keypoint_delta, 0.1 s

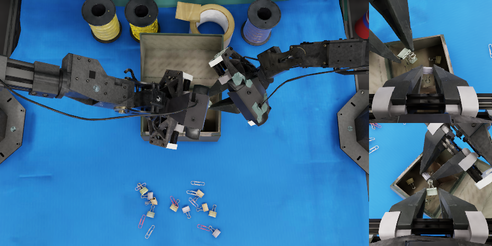R 68 652 197, -68 71 -18, -59 -38 71, 16. L 34 684 174, 61 79 2, -22 20 -96, 15. Camera 781, 2 97 23, 100 -2 0

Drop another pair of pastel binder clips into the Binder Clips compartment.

R501504506492494509509506491 L502504507503496510499499496
